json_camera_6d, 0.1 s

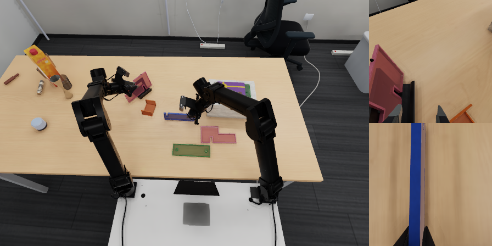R 23 -38 1018, -50 41 76, 8 -85 52, 8. L -258 -195 1025, 69 -27 67, 68 57 -47, 28. Camera 905, -2 -51 -86
{"right": {"position": [0.023, -0.038, 1.018], "rotation": [-0.860, -0.320, -0.398, 0.077, -0.852, 0.518], "gripper": 0.008}, "left": {"position": [-0.258, -0.195, 1.025], "rotation": [0.251, -0.776, -0.579, 0.676, 0.569, -0.469], "gripper": 0.028}}

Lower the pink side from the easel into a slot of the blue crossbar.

{"right": {"position": [0.023, -0.038, 1.017], "rotation": [-0.859, -0.326, -0.395, 0.083, -0.850, 0.520], "gripper": 0.000}, "left": {"position": [-0.275, -0.208, 1.036], "rotation": [0.147, -0.826, -0.544, 0.687, 0.481, -0.544], "gripper": 0.028}}
